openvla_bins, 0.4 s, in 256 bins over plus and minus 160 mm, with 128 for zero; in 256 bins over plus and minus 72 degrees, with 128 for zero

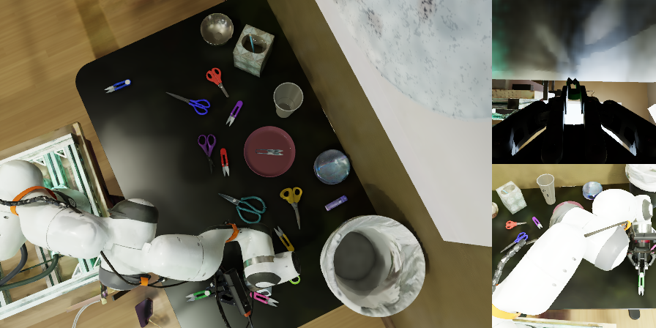R -120 435 1329, -79 40 46, 40 91 -10, 20. Camera 1414, -1 -13 -99

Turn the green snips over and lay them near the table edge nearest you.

128 128 129 128 128 128 0
